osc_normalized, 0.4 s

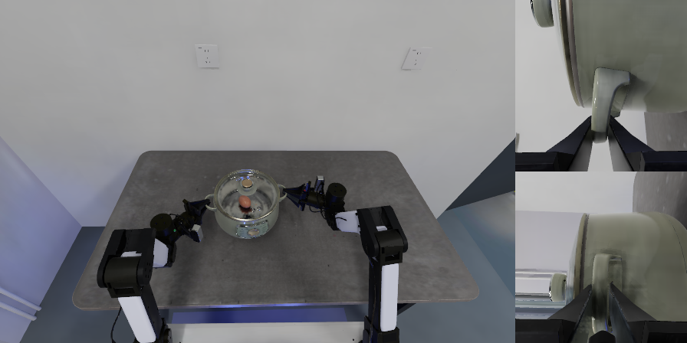R 475 -79 164, 35 94 0, 1 0 -100, 12. L 425 210 164, 78 -62 0, -1 0 -100, 12. Camera -120 52 884, 70 -3 -72, -2 -100 2

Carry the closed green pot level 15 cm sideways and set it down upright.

[-0.006, 0.313, 0.044, 0.022, -0.002, 0.002, 1.00, -0.005, 0.316, -0.011, 0.029, 0.020, 0.000, 1.00]
